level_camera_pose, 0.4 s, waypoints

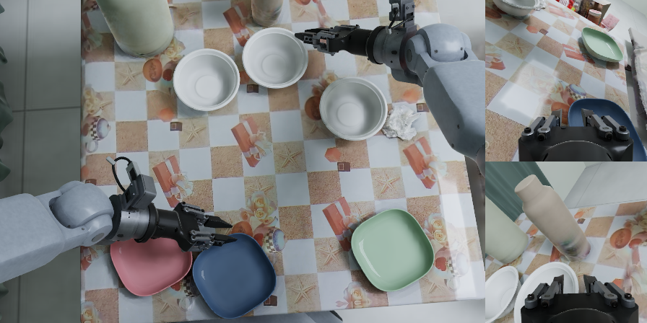R 126 997 521, -69 59 43, 72 48 49, 31. L -25 1018 114, 79 61 -4, 29 -44 -85, 31. Camera 1062, 0 97 24, 100 0 0
R532749380431559543572548549031 L494755279579561496529456415031

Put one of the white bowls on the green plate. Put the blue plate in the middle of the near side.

R530755378432559543573548549022 L494760277579562497530457415022
